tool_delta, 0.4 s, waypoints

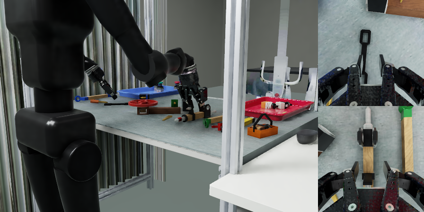R 147 239 1207, 26 94 23, 66 0 -75, 51. L -226 241 1530, 60 79 9, 15 -1 -99, 33. Camera 289, 0 19 98, 100 1 0

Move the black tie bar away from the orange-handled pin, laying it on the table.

R500500500500500500499 L493485499498500503501
